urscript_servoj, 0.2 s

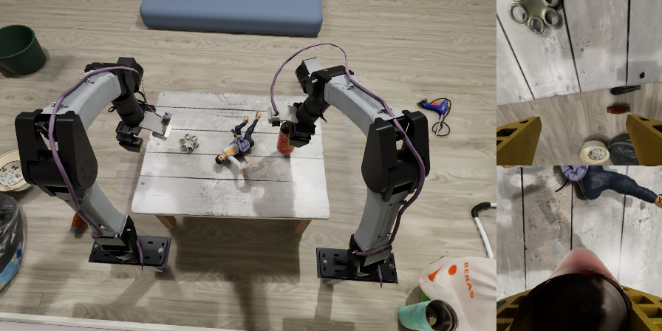R joints 22 111 90 -62 -17 -71, 347 -119 407, -1 32 -95, 100 7 1, 51. L joints 1 99 76 -67 0 97, 311 314 407, 0 1 -100, -99 12 0, 78. Camera -138 -19 1137, 45 2 -89, 6 -100 1
servoj([0.3801, 1.9449, 1.5696, -1.0802, -0.3001, -1.2444]) # right
rq_move(117) # right
servoj([0.0099, 1.7357, 1.3348, -1.1730, -0.0039, 1.7016]) # left
rq_move(45) # left

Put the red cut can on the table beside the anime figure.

servoj([0.3842, 1.9867, 1.5207, -1.0139, -0.3342, -1.2568]) # right
rq_move(137) # right
rq_move(40) # left
